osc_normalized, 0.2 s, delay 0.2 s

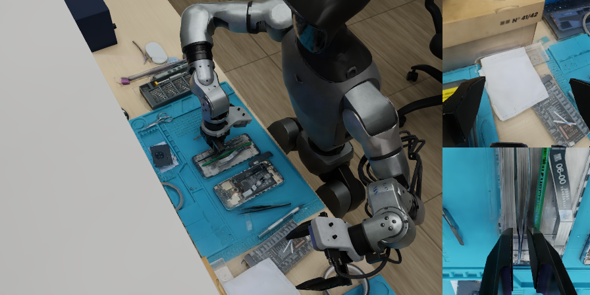R 201 -81 21, -2 -1 -100, -6 100 -1, 12. L 222 282 158, 75 -30 -59, -36 -93 3, 82. Camera 459 465 857, -26 -53 -81, -89 45 0

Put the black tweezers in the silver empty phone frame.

[-0.029, 0.146, 0.088, 0.003, 0.003, -0.006, 0.70, 0.000, 0.000, 0.000, 0.000, 0.000, 0.000, -1.00]
